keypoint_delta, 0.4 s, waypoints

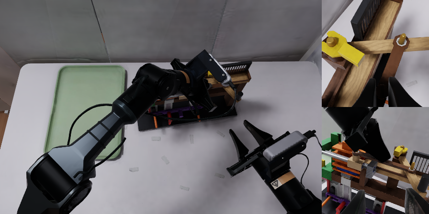R 189 579 202, -46 14 87, 86 -16 48, 35. L 122 607 341, 59 71 37, 54 -1 -84, 11. Camera 864, 0 91 41, 100 0 0

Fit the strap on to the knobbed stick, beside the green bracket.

R500500500496501498504500502 L501506502498501504503501496
